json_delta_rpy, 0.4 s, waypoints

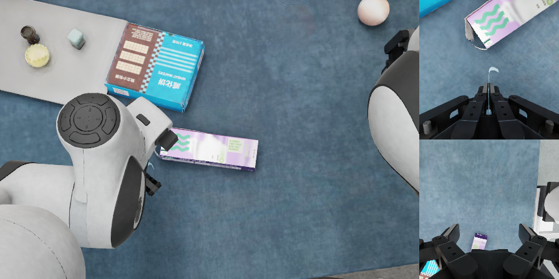R 317 -251 309, -3 -2 -100, -100 -2 3, 85. L 316 134 84, 0 0 -100, -74 -67 0, 2. Camera 149 20 897, 26 -3 -97, -12 -99 0

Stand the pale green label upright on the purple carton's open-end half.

{"left": {"position": {"x": 39.0, "y": -61.9, "z": 1.5}, "rotation": {"roll": 0.2, "pitch": 0.1, "yaw": -20.0}, "grip": 0.00}}
